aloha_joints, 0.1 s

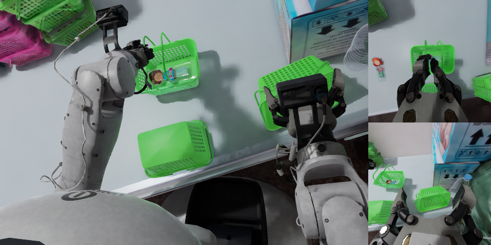R joints -129 -66 93 -136 -73 4 14, 351 -237 297, 95 17 -27, 18 -98 1, 120. L joints 75 -95 -70 -100 100 25 -70, 484 133 212, 63 8 -78, 12 -99 0, 0. Camera 149 -203 878, 20 30 -93, 4 -95 -30
[1.310, -1.662, -1.216, -1.753, 1.738, 0.443, -1.230, 0.00, -2.249, -1.159, 1.629, -2.377, -1.279, 0.077, 0.236, 1.00]

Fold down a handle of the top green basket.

[1.307, -1.680, -1.208, -1.732, 1.751, 0.469, -1.212, 0.00, -2.249, -1.159, 1.629, -2.377, -1.279, 0.077, 0.236, 1.00]
